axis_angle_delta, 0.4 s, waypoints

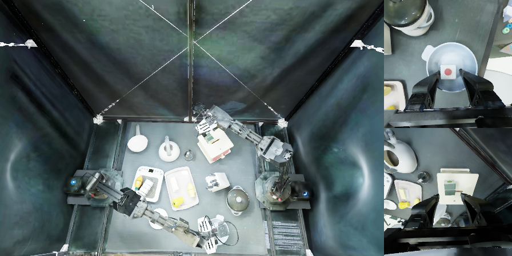R 263 -101 193, 1 1 -100, 56 -83 -1, 54. L -210 -128 46, 15 -47 -87, -95 -30 0, 50. Camera -219 -10 1237, 44 0 -90, 2 -100 1

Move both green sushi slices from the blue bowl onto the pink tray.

right position: -0.1 0.0 0.1; rotation: 0.43 -0.74 0.52 0.5; gripper: 5.6
left position: 0.1 0.1 -0.3; rotation: 0.76 -0.02 0.65 1.1; gripper: 5.1
